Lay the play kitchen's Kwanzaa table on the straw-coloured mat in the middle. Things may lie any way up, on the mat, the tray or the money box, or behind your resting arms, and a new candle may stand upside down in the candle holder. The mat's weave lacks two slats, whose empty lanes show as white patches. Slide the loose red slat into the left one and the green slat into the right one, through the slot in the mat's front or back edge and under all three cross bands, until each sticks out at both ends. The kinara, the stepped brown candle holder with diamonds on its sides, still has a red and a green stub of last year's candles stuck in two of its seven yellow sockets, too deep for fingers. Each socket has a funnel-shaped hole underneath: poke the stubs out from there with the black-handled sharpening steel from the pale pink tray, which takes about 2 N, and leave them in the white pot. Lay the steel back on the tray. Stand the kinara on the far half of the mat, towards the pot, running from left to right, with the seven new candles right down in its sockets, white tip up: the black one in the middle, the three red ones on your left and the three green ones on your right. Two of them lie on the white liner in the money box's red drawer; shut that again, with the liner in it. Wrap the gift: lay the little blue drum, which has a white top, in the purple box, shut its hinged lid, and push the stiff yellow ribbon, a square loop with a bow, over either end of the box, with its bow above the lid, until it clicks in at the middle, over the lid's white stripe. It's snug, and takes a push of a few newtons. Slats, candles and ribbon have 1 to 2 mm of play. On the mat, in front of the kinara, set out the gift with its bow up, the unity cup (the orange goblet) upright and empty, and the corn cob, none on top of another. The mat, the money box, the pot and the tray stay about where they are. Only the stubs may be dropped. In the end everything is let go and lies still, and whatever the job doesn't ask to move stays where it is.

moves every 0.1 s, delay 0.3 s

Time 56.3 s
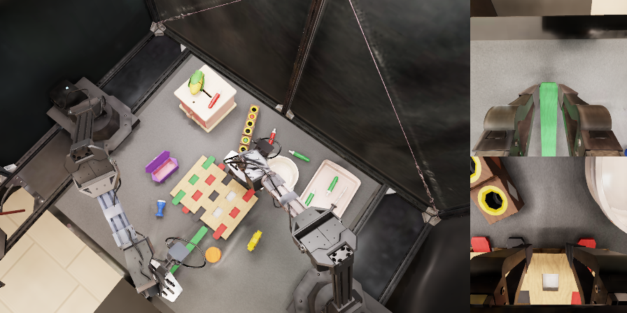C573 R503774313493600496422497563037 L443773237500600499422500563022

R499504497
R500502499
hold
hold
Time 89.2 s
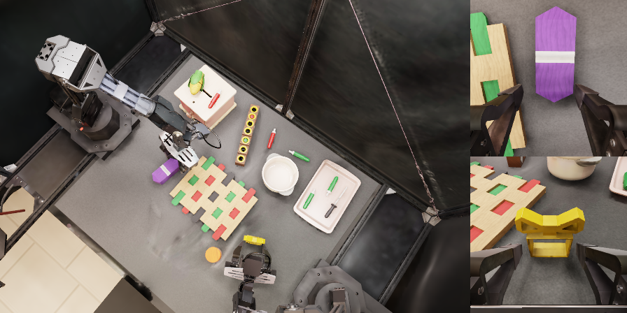C573 R511773264515550585401500517061 L448773326483597482432502573061

R502502502 L491506500
R502502501 L491505500
R501502501 L491505501500501503500
R502502501 L491505501500501503500
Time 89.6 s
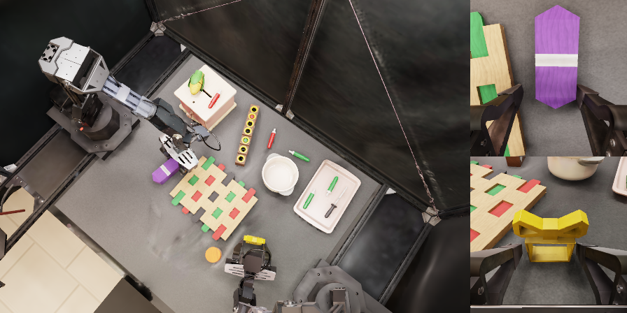C573 R512774265515550585401501517061 L448775326483597482432502574061

R502501502 L493504500
L496502500
L498501500
hold
hold
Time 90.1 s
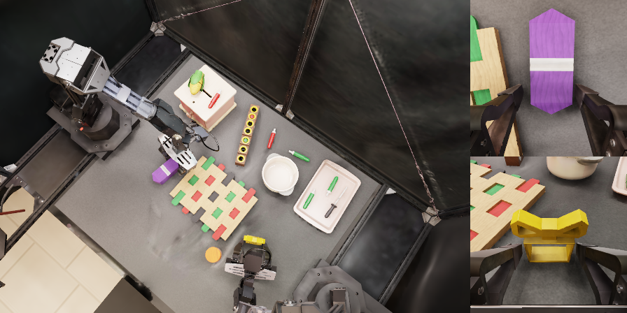C573 R512774266515551585402501517061 L446776326481597482433500574061

R500500500501500500460 L500500500500500500460
R500500500501500500460 L500500500500501500460
R500500500501500499460 L500500500500501500460
R499500500500499500460 L500500500500500500460
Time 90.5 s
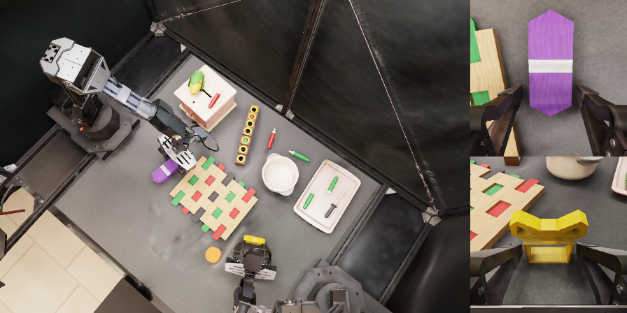C573 R512774266515551585402501518055 L446776326481596482433500574055

R500500499500499500460 L500500500500500500460
R499500499 L500500500500500500460
R499496499 L500497500
R499493499 L500494500
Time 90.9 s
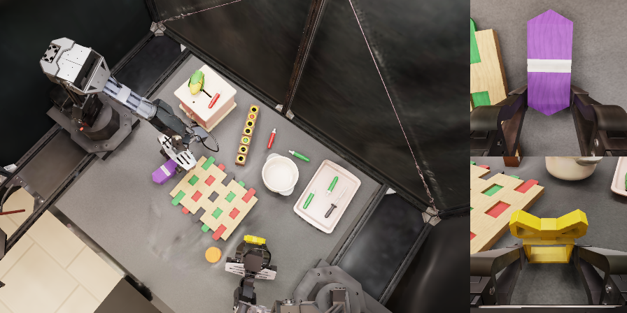C573 R512774266516550585402501518048 L445776326481596482433500574042

R496479500 L504483499501497499490
R493466501 L510472499501494498490
R484452504500499501490 L524462496500483497490
R476443507499498502490 L537456495500474496490
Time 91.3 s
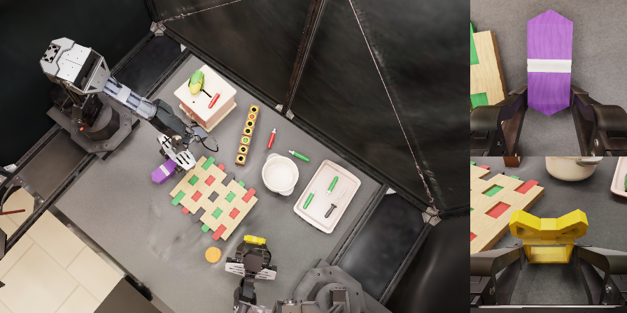C573 R512772266516550585401501517048 L444775326479596483433498574042

R463441514498497503490 L549455497500464496490
R456441521498497504490 L556457500500458496490
R449448531498495504490 L556463502499458497490
R445453538499494504490 L554468503498459497490
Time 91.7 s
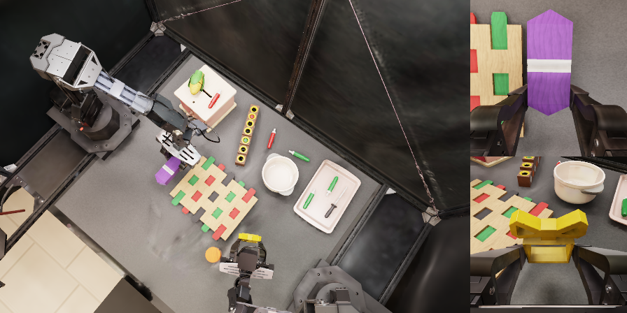C573 R507758267513551585401503514048 L451765325483597480418497558042

R444466546501492504490 L542478503498469497490
R444477551503492504490 L531486502498478497490
R452502549504492502490 L520492501499488498490
R460520545504492502490 L514493501499494498490
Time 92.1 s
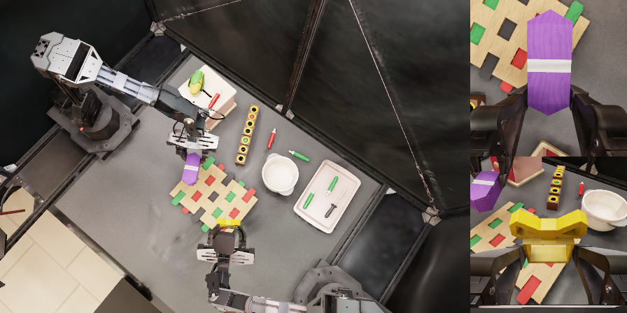C573 R489740280506553585400502506048 L468754325496597475400498507042

R473529534502494501490 L509494501499497498490
R482528524501496502490 L508494501499498498490
R488515519501498503490 L508494501
R491503517501498503490 L508494501499498498490
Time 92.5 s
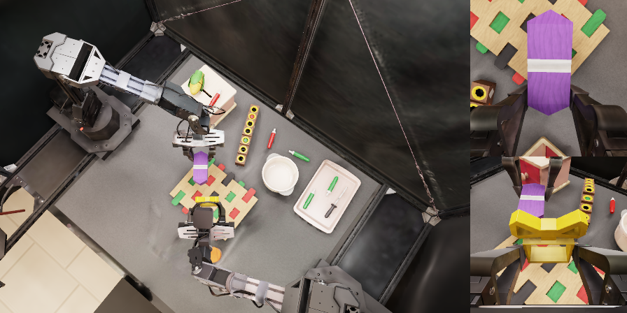C573 R477745293500551586400503499048 L471753325498597474400498499042

R492494514501499503490 L506495502
R493492511501499503490 L503497500
R493492507 L502498500
R493493505 L501498500
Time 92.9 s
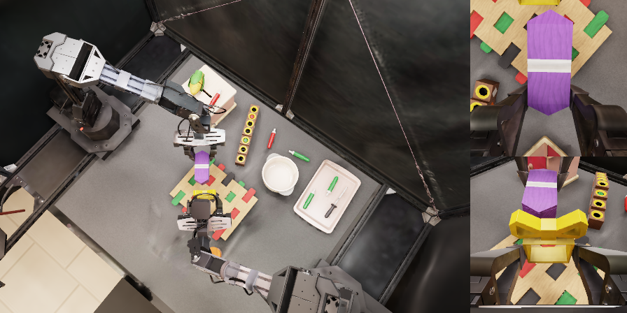C573 R475753299498551586400503496048 L473752326500596473400499497042

R494492504
R493492504
R494492504
R495493503
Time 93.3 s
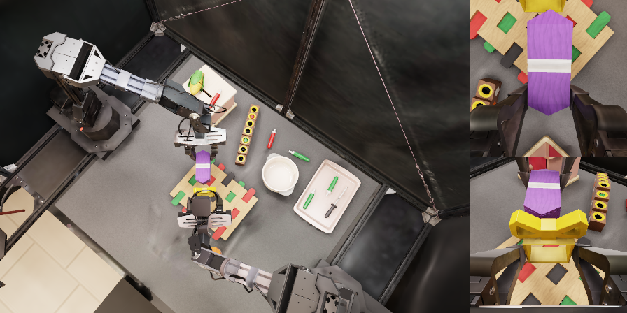C573 R475753300498551586400502496048 L473752326500596473400500497042

R497495502
R498496501
R499497501
R500498500
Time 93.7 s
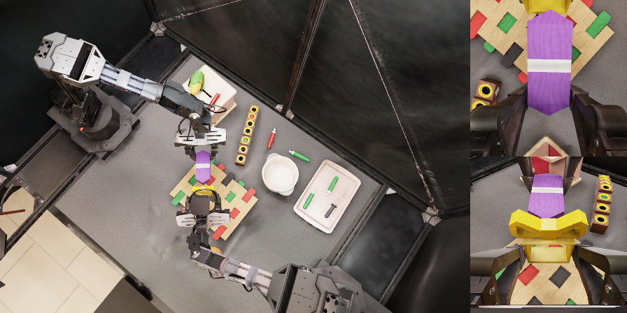C573 R474752301497550586400501496048 L473752326500596473400500497042

R500498500
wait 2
L500501499500498499490
L499502500500496499490
L499503500500497499490
L496504501
L495504501
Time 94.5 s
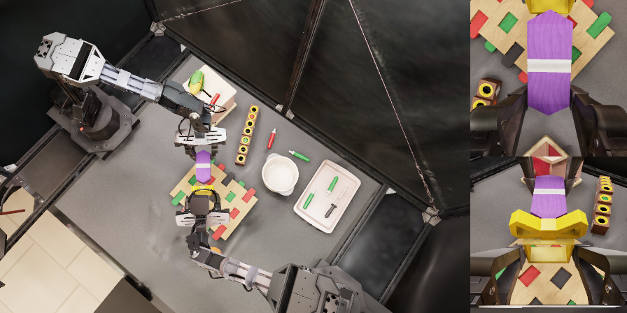C573 R474751301497550587400501496048 L474752326502596473400500495042

L495505501
L494505501
L494505501
L496503500
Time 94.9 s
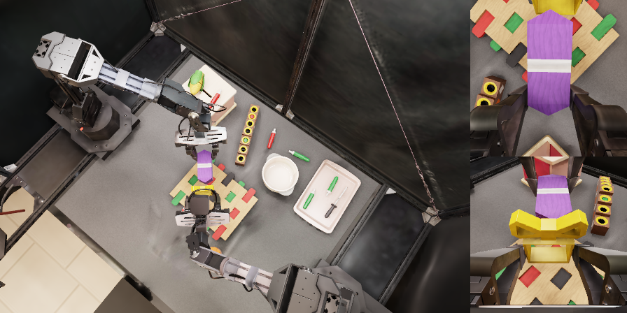C573 R474751301496550587400500496048 L474751326504596473400502494042

L498502500
hold
hold
R500500502
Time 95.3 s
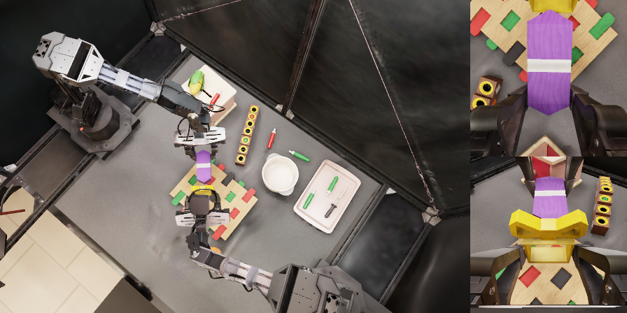C573 R474751301496550587400500496048 L473752326503596473400501493042

R500500504
R500500506
R500500508
R499501507
R499502506
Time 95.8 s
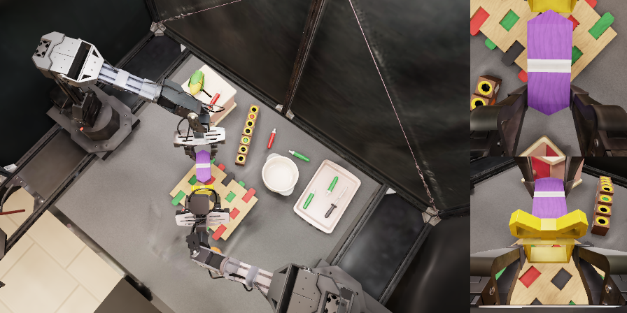C573 R474751302496550586400500496048 L473752326502596473400501493042

R500503506
R500504506
R500505506
R500505507
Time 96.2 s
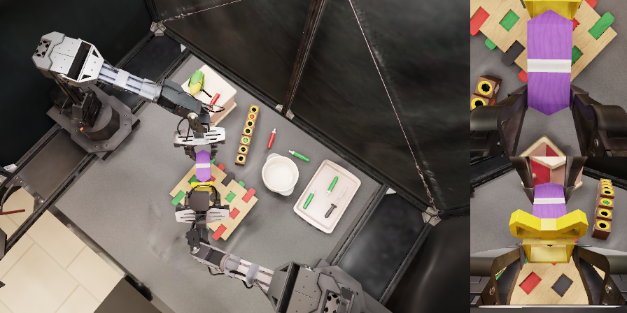C573 R473750304496550587400499496048 L473752326502596473400501493042

R501504509
R501504510
R502504512
R502504513 L501498497
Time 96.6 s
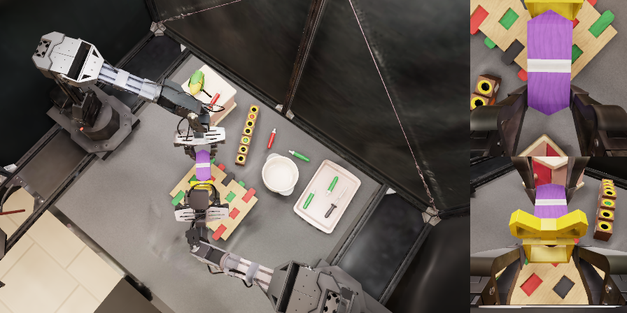C573 R473750304495550586400499495048 L473753326502597474400501494042

R502503513 L500498496
R503503513 L501498495
R503502514 L501498494
R504502516 L501498493
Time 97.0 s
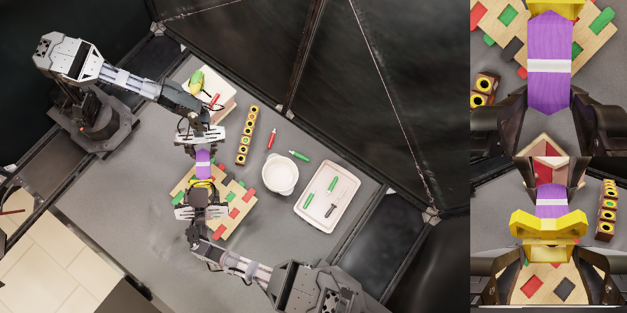C573 R472750306495551586400500495048 L473753328502597475400500493042

R503502516 L500498492
R504502517 L501498491
R504501518 L501497490
R504500519 L501497489
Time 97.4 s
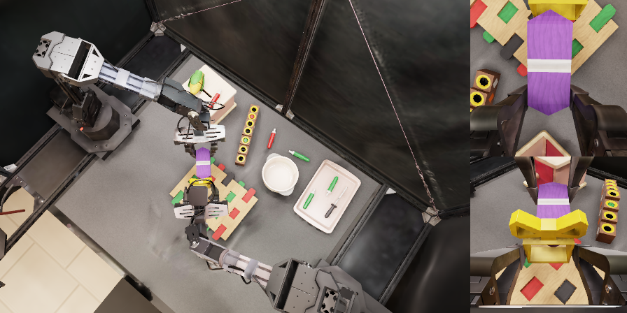C573 R472751307495551586400500494048 L473753329502597475400500493042

R504499519 L501497489
R505500520 L501496487497500499490
R500500500500500500490 L501496486497501499490
R500500500 L501496485497501499490
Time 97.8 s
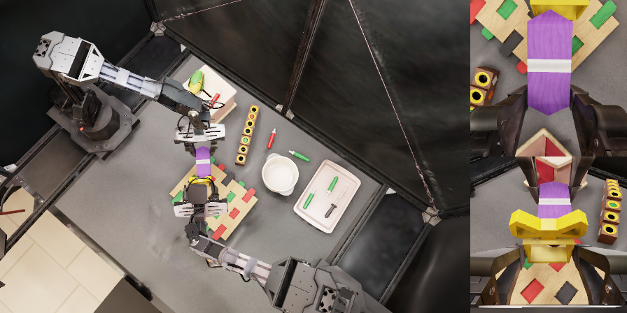C573 R472751308495551586400500494048 L473754330501597476400500493042

L501496485497501498490
R501500503 L502496487497501498490
R502500500 L501496488497501499490
R502499496 L500496488
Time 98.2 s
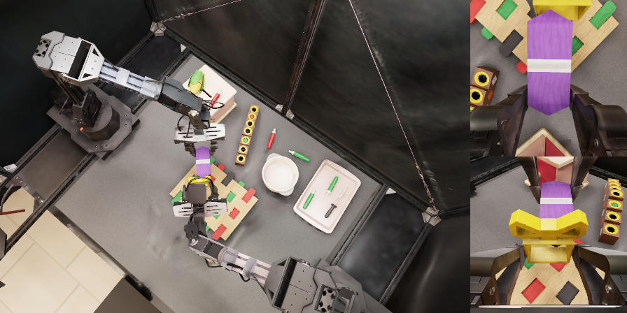C573 R471752308494551586400500493048 L473753330501597476400500493042

R503500493 L501496489
R504500491 L501495490
R504501495 L501495492
R504502500 L502494495
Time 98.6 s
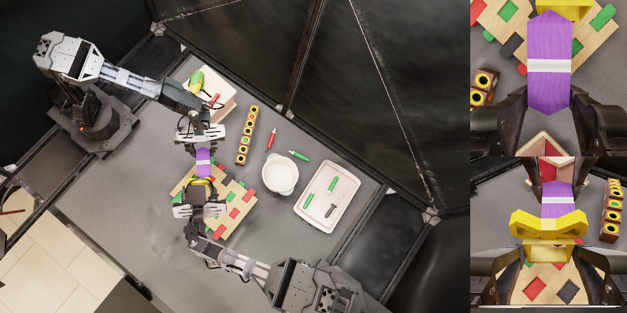C573 R471751306494551586400500493048 L473753329502597474400500492042

R505502504 L502495497
R505503505 L503495497
R505503505 L503496500
R503502502 L504497503
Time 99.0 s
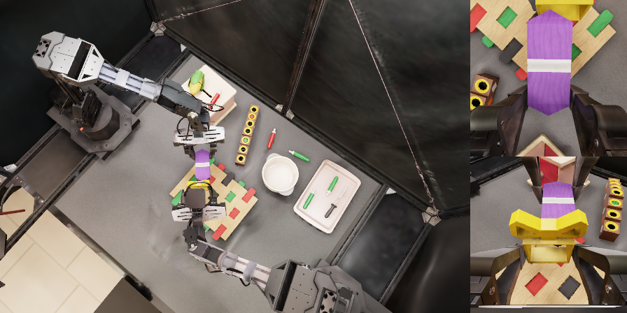C573 R470751305494551586400500493048 L472753326501596473400500493042

R502503501 L504498503
R502503501 L504498502
R501502501 L503498502
R501502501 L502499501
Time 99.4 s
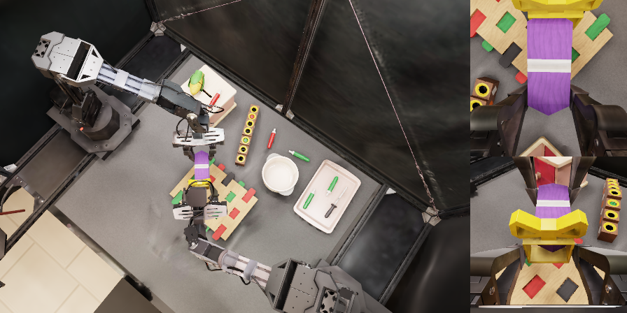C573 R471751306495551586400500494048 L472752325501596473400500494042

R501502500
R500502499
R500502499
R500502499
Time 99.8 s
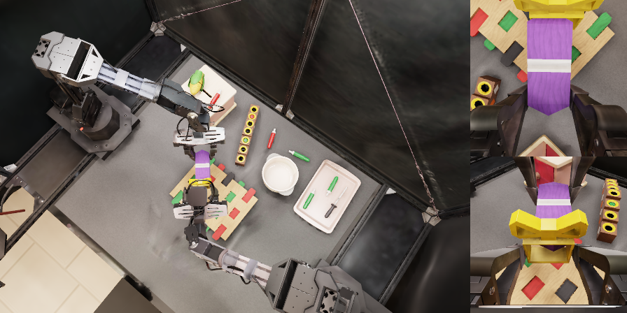C573 R472751306495551586400500494048 L473752326502596473400500494042

R500502499
R500502499
R500502499
R501502500
hold
L498500500
L496500499500499500490
L493500499
L491500499501499500490
L492501499
L493501498
L493502498
L493502498
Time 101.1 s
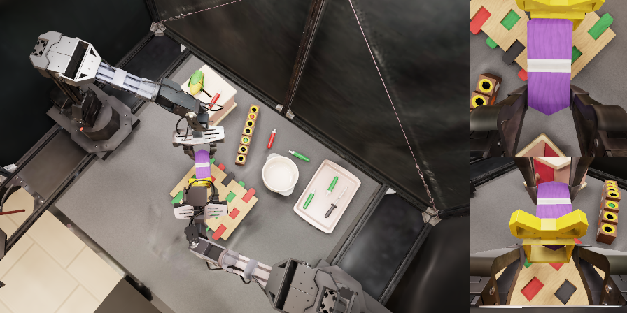C573 R472751306495550586400500494048 L473751326504596474400501491042

L493502498
L493502498
L494501498
L495502499
L497502499
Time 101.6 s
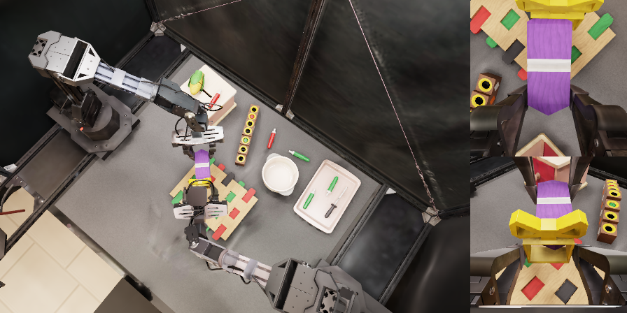C573 R472751306495551586400500494048 L472751326504596474400502491042

L498502499
L498501500
L498501500
hold
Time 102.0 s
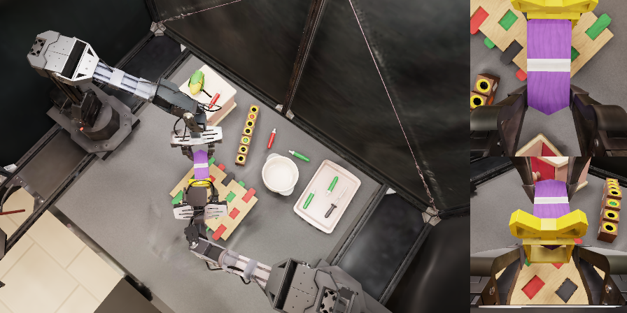C573 R471751306495551586400500494048 L471751326503596474400501492042

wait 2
R500500503
R500500505
R499500506
R500499508
R500499510
R500498511
R501498512
R501499512
R501499514 L502500499
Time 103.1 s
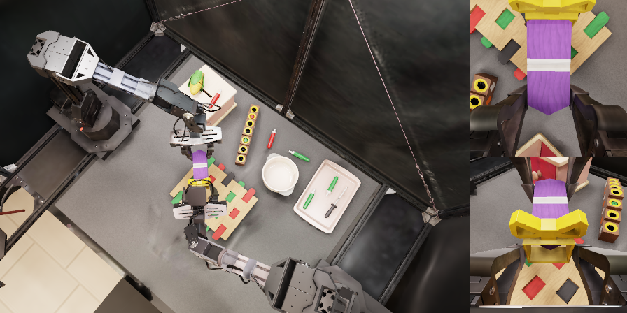C573 R471752307494551586400500493048 L471752326503597474400501492042

R501498515 L502500498
R501498516 L501499497
R501497516 L502499495
R501497517 L501499494
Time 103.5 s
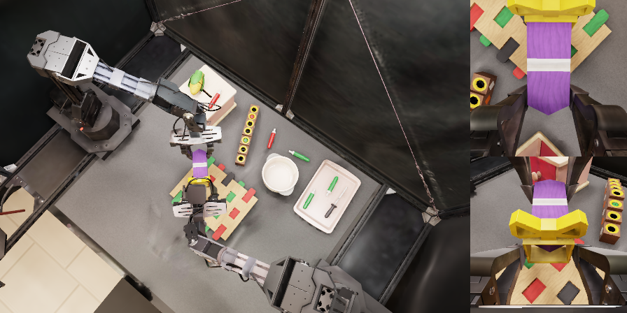C573 R471752308495551586400500494048 L470752327502597475400500493042

R501496517 L502498493
R501495518 L503498492497499499490
R502495519 L503497491497499499490
R500500500500500500490 L502497490497499499490
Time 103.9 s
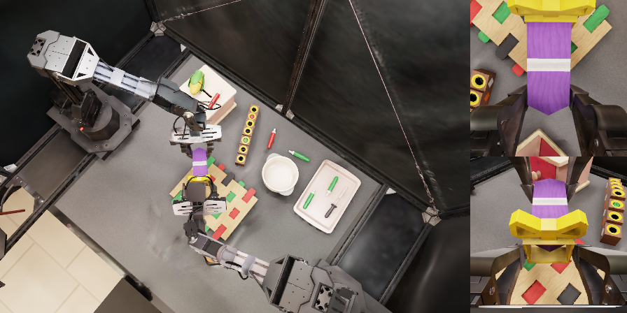C573 R471753309495552585400500494048 L470752328502597476400500493042

R500500500 L503497488497499499490
L502497488497499499490
R500500502 L502496489
R500500503 L502497490
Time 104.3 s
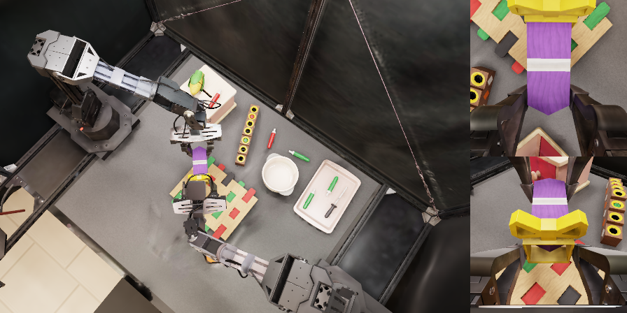C573 R471753310495552585400500494048 L470753329502597476400500493042

R500500499 L502497490
R501500496 L502497490
R501500491 L503498490
R502500487 L503499491
R501499486 L503499494
R501499487 L502501498
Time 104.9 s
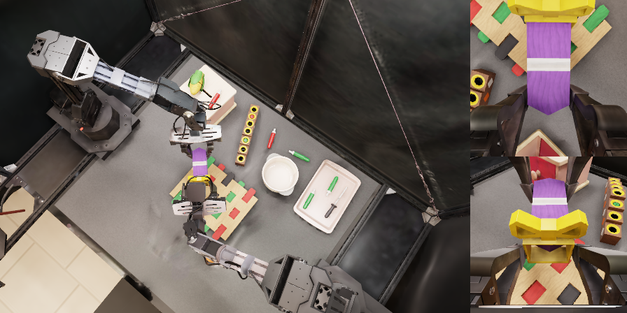C573 R471753309495552585400501494048 L470752328502597475400500493042

R501499493 L502501502
R499498498 L502501504
R499499500 L502501504
R499498502 L502502505
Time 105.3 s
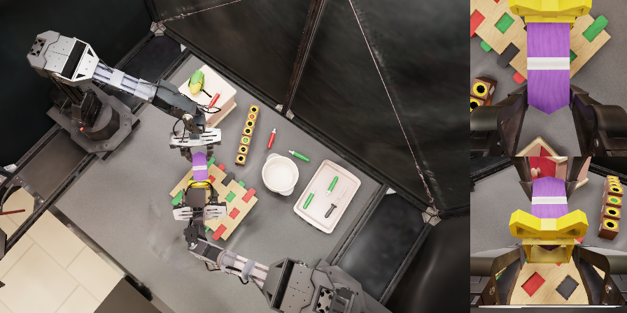C573 R471753305495552586400501494048 L470752325503596473400501493042

R498498501 L502501504
R498498501 L502501504
R498497501 L502501504
R498497501 L502501503
R498497501 L502500503
R498497501 L502500502
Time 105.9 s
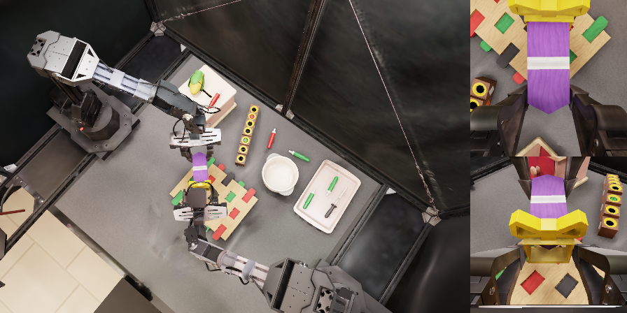C573 R472754305495552585400501494048 L470752325503596473400501492042

R498497500
R498497500
R498498500
R499498500
R498498500
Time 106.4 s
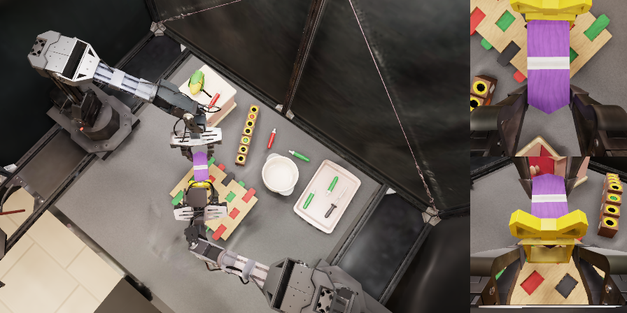C573 R471753305495552585400501494048 L471752325503596473400501492042

R498497500
R499497500
R499498500
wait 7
L500502499498501499490
L499505499496502500490
L498508500494502500490
L496509500494502500490
L495509500496501501490
L494507500
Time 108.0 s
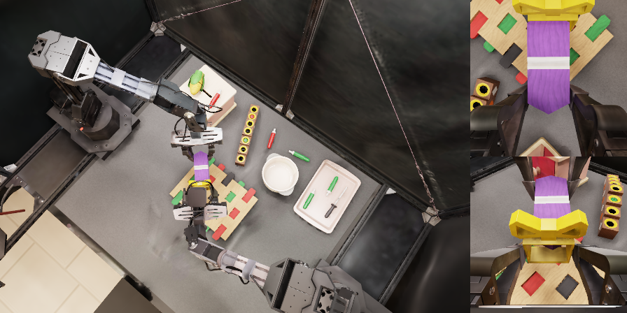C573 R471753305495552585400501494048 L472752325504595470400502494042

L494505500
L495505501
L495505501
L495505501
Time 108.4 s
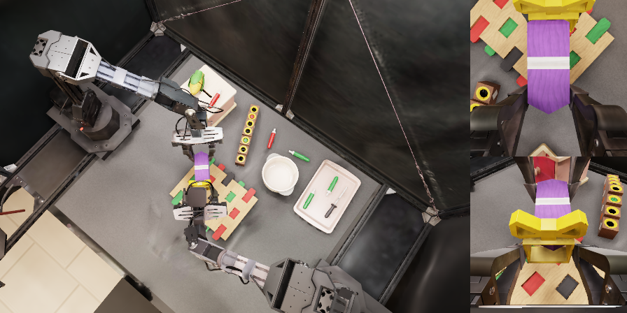C573 R471753305495552585400501494048 L472753325504594466400503495042

L496503501
L497502501
L497502501
L498502501
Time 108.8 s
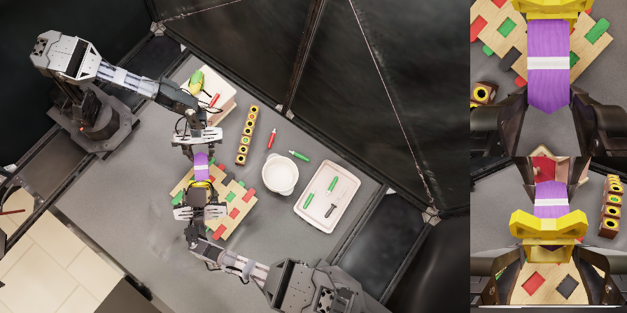C573 R471753305495552585400500494048 L471754325504594465400502494042

L498502501
L498502501
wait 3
R500500502
R500500504
R500500506
R499500507
R500500510
R499500511
